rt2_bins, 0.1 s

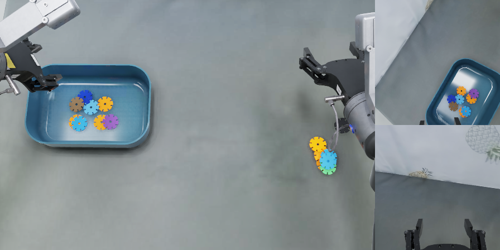R 469 -208 176, 82 14 -56, 16 -99 -1, 70. L 429 263 195, 39 -17 -91, -80 -55 -24, 51. Camera 147 -3 864, 27 4 -96, 4 -100 -3

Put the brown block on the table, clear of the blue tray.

0 128 128 128 128 128 128 0 124 124 128 133 144 119 93
